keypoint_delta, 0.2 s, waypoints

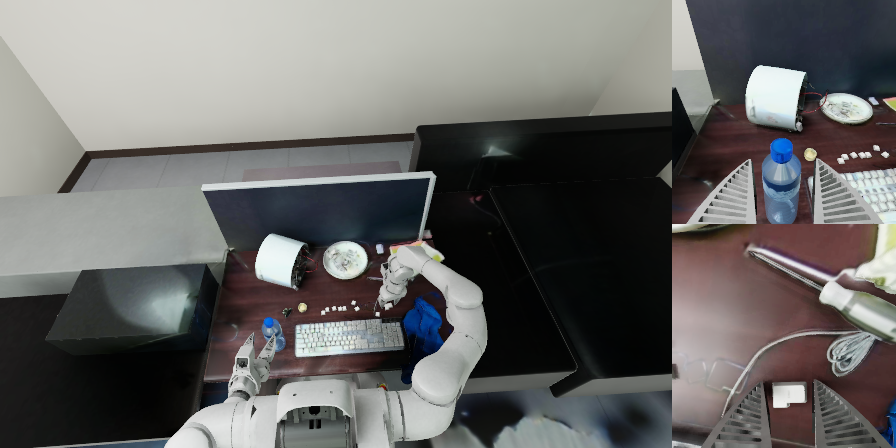R 190 1322 664, -3 100 7, 96 1 28, 47. L -270 1083 424, 3 50 86, 100 0 -3, 60. Camera 1339, -2 76 65, 100 3 0

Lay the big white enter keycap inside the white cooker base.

R499497497504500500496500498 L500500500505500500496500500
